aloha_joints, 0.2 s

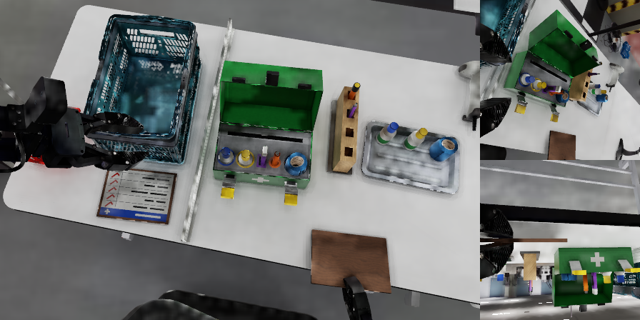R joints 14 -53 69 -96 35 31 -56, 211 -227 32, 92 29 -24, 25 0 97, 5. L joints -18 91 -41 -122 55 11 -29, 381 223 261, 30 -70 -65, -92 -40 0, 45. Camera 149 3 913, 33 5 -94, 15 -99 0
[-0.315, 1.587, -0.711, -2.135, 0.962, 0.198, -0.502, 0.45, 0.243, -0.920, 1.204, -1.669, 0.602, 0.549, -0.984, 0.05]

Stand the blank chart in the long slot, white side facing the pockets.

[-0.315, 1.587, -0.711, -2.135, 0.962, 0.198, -0.502, 0.46, 0.245, -0.925, 1.203, -1.675, 0.603, 0.551, -0.983, 0.00]
